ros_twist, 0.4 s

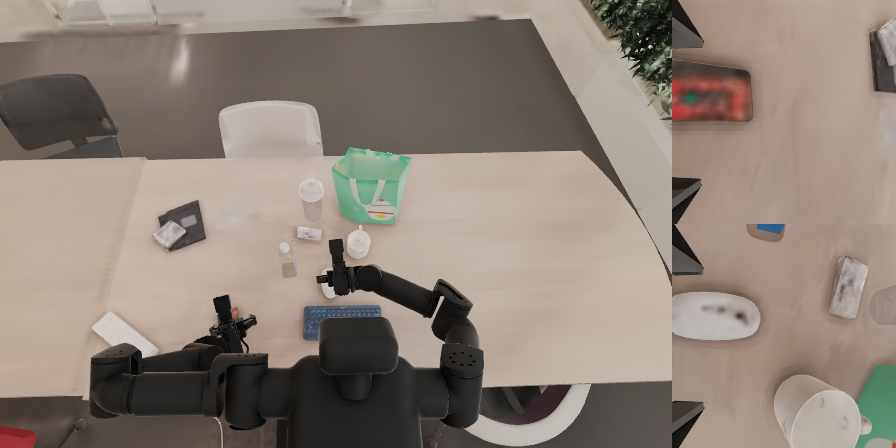R 446 25 76, 42 5 -91, 13 -99 1, 107. L 283 375 74, 54 18 -82, 30 -95 -1, 107. Camera -124 45 1414, 51 -1 -86, 0 -100 1

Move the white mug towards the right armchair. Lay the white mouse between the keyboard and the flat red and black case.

right_twist: {linear: {x: 0.021, y: -0.012, z: 0.007}, angular: {x: 0.01, y: -0.03, z: 0.00}}
right_gripper: {position: 0.106}
left_twist: {linear: {x: 0.001, y: -0.003, z: 0.001}, angular: {x: 0.00, y: 0.00, z: 0.00}}
left_gripper: {position: 0.107}
